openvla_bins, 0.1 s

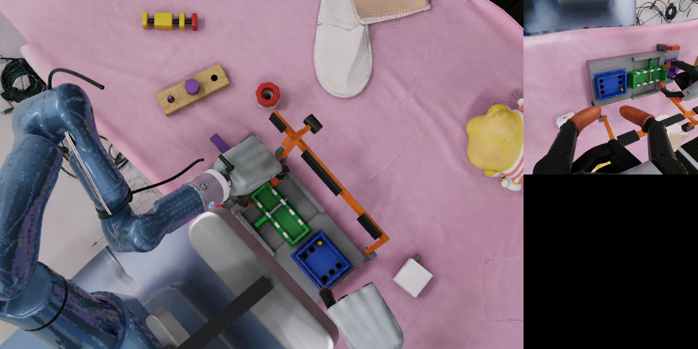R 117 205 1158, -11 -24 97, -56 -79 -26, 24, tips 28 104 113, 23 123 138, 4 69 73, -14 77 68, -33 79 67. L -1 31 1323, 11 42 90, 76 -62 19, 41, tips -17 91 122, -3 127 150, 7 71 81, 25 77 72, 45 80 77. Camera 1374, 0 -15 -99

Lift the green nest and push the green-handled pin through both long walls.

128 128 128 128 128 128 72 128 128 128 128 128 128 128 128 128 128 128 128 128 128 128 128 128 128 128 128 128 151 128 126 131 128 131 128 128 128 128 128 128 128 128 128 128
